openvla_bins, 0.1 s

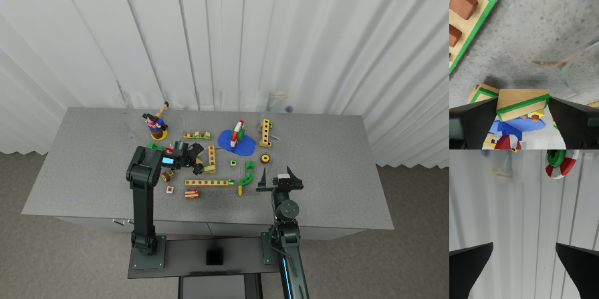R 202 79 895, -4 -87 50, -100 5 0, 86. L -144 68 1200, 39 9 92, -68 -65 35, 63. Camera 1137, -1 -46 -89

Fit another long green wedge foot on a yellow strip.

128 128 128 128 128 128 255 133 119 129 127 119 107 141
